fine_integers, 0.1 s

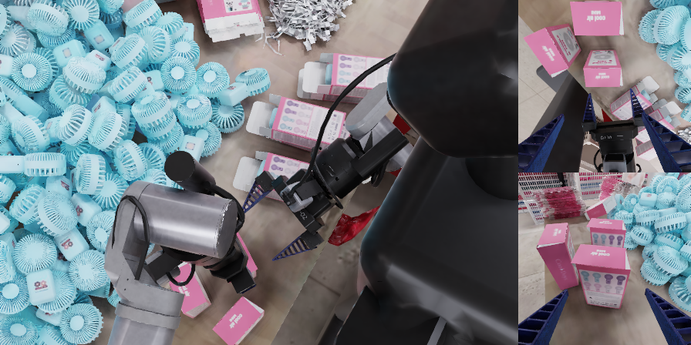R 235 89 127, 35 86 -36, 93 -37 2, 103. L 253 149 256, -8 -12 -99, 86 -51 -1, 103. Camera 129 268 1113, 16 -27 -95, -86 -51 0
23505,8914,12720,-17972,-12317,-12446,10293,25271,14934,25573,26682,15206,-1912,10284

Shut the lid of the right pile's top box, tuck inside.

23019,8951,13727,-17822,-12212,-12416,10306,25352,14925,26075,26665,15163,-1860,10340
